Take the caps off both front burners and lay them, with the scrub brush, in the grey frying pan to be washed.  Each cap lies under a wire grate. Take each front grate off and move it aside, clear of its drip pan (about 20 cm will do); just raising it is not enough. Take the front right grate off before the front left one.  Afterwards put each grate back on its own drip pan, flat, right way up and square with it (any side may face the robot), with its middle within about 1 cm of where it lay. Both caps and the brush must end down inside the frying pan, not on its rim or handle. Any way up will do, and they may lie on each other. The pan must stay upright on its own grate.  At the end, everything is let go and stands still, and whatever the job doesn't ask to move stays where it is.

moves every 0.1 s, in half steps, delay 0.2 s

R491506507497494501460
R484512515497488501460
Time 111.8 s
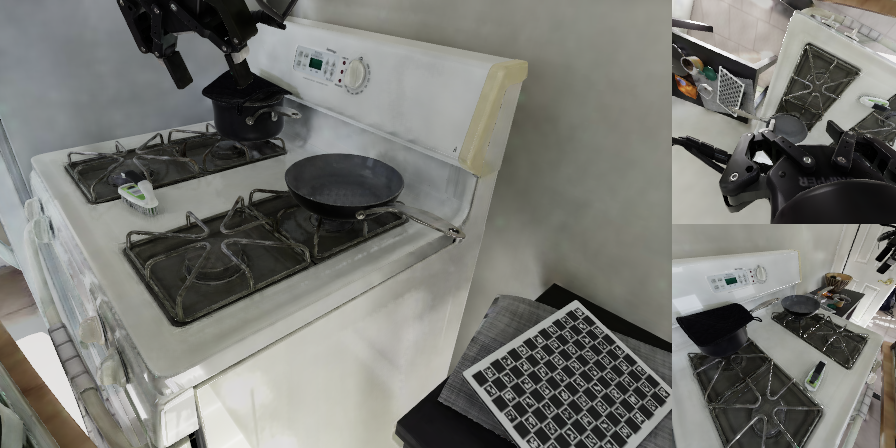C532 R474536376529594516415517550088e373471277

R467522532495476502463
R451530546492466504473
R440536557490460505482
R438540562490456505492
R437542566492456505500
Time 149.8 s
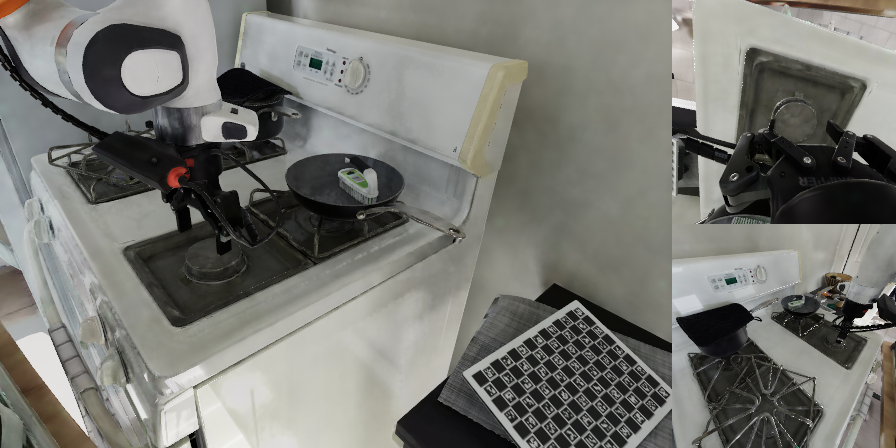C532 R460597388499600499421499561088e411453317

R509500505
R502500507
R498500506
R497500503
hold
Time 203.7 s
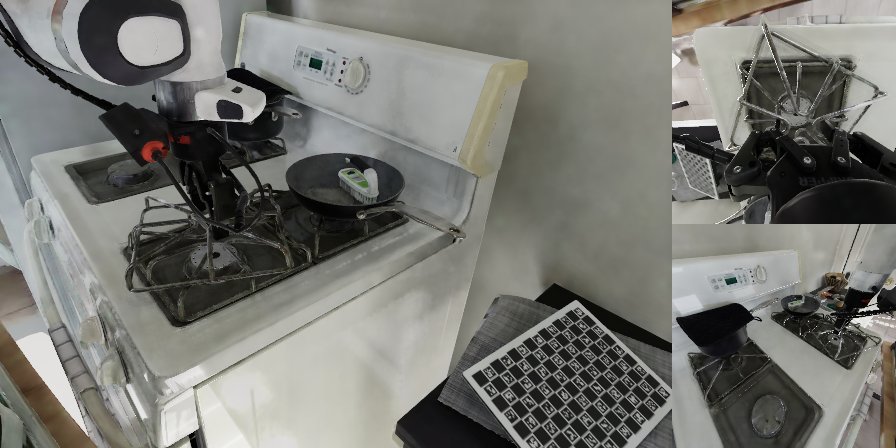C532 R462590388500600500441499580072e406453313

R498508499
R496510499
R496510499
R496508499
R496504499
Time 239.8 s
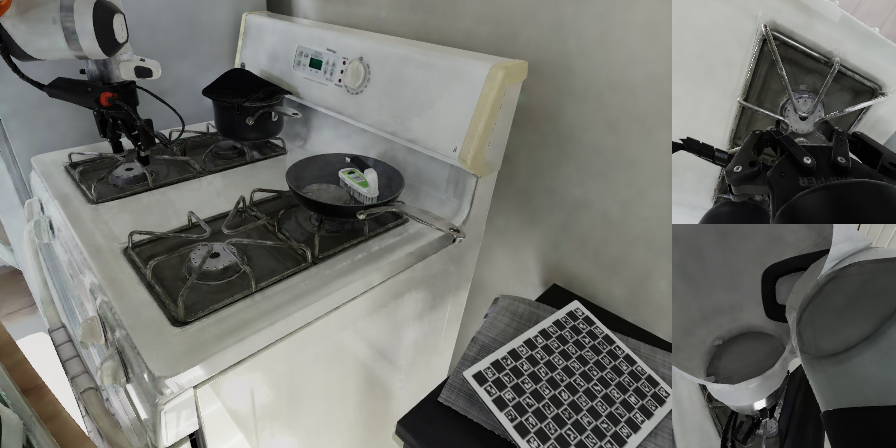C532 R402599465500600500412500548071e414470365

R500506500
hold
R500502500
R500502500
R500504500
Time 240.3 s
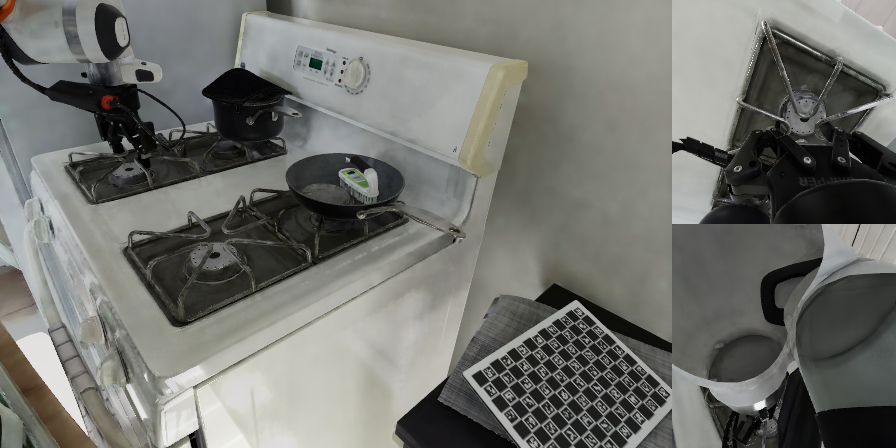C532 R402601465500600499412500548071e414471366

R500506500
R500506500
hold
R500502500500500500517
R500500500500500500517
R498498499500498500514
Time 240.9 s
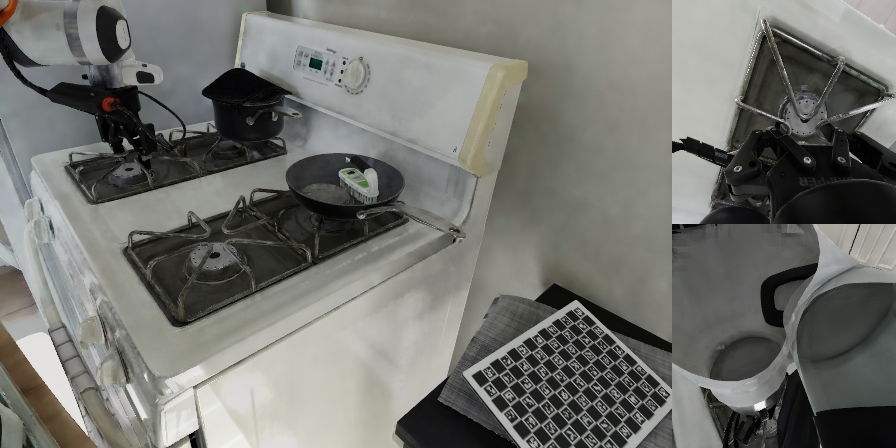C532 R402602465500600499412500548074e414471367

R496498499500498500505
R496498499
R496498499
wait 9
R499488497
R500476496
R500458494
R501440492
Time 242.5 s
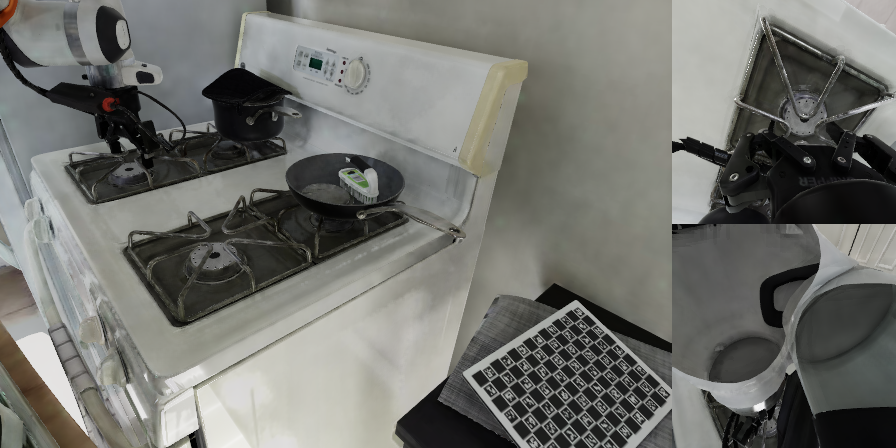C532 R402601466500600500412500547088e414470366

R502422488
R503408486
R508402479
R511406470496502505500
R513420464496502505500
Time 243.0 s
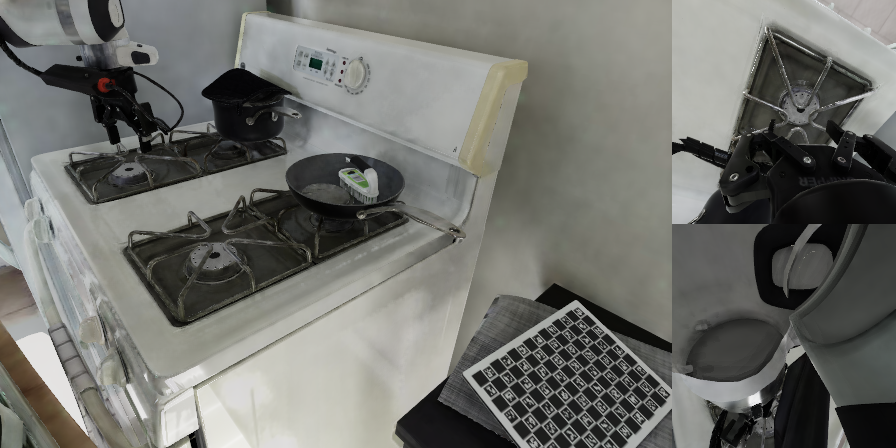C532 R402589467502600502412501547088e413467361

R515434461496502505500
R510454461494500504500
R506470462493500506500
R500484466493500506500
R496494471495500507500
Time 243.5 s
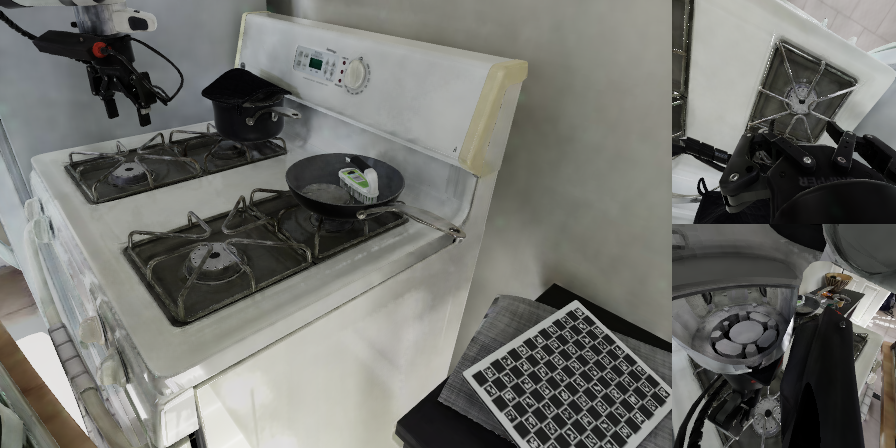C532 R406577465503600502412501547088e411463355

R495498473495500507500
R495498474495500507500
R496496477496500505500
R497496480496502505500
R499496480
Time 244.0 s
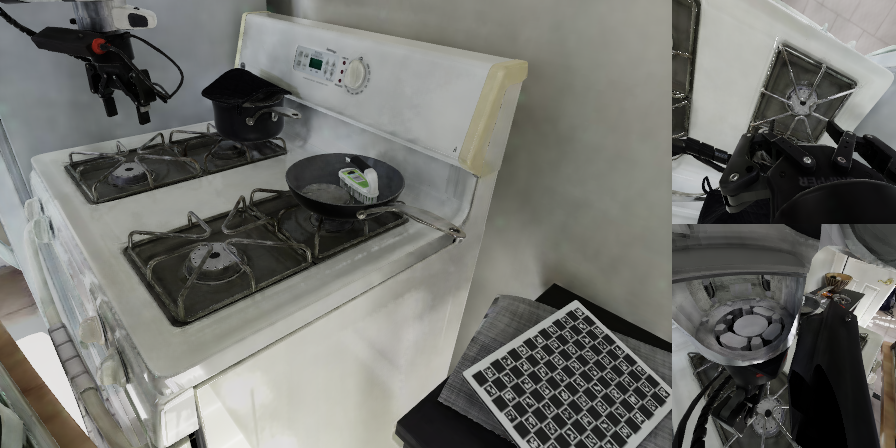C532 R405577464502600501412501547088e411462353

R499496485
R499498491
hold
hold
hold
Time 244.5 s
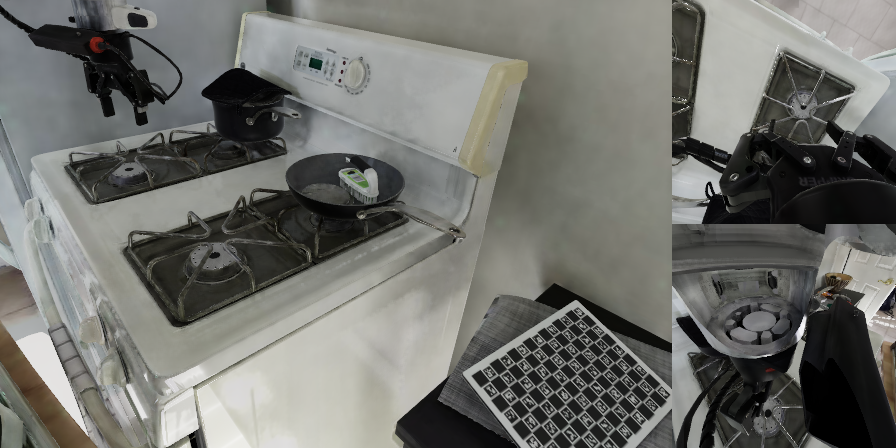C532 R405576461500600500412500548088e411461352

hold
hold
hold
hold
hold
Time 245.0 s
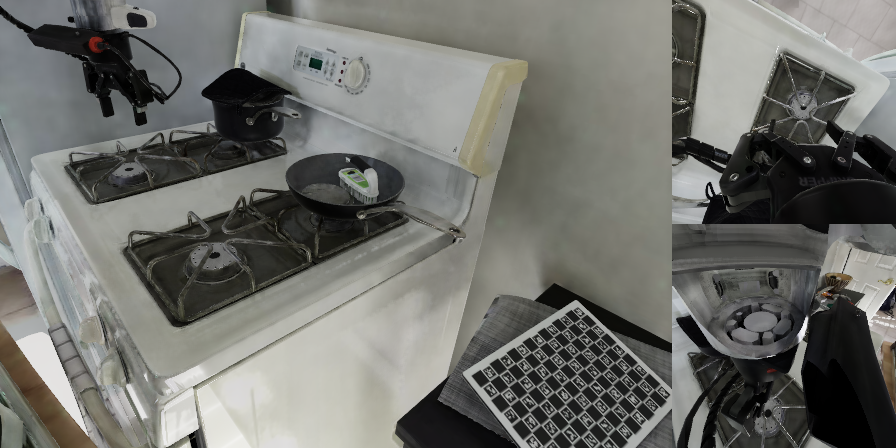C532 R405576461500600500412500547088e411461351

hold
hold
hold
hold
hold
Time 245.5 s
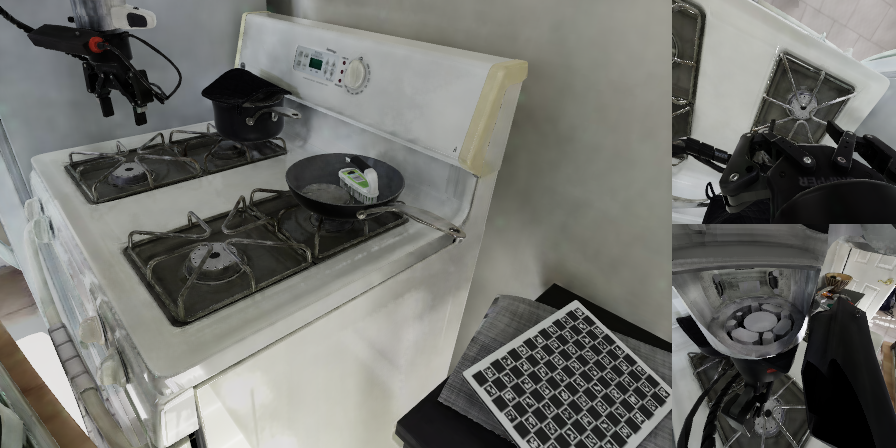C532 R405576461500600500412500547088e411461351

hold
hold
hold
hold
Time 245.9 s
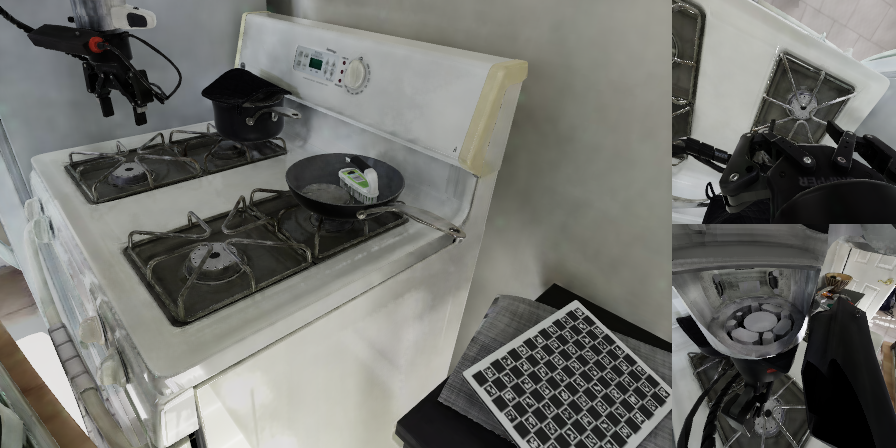C532 R405576461500600500412500547088e411461351

hold
hold
R500500504
done
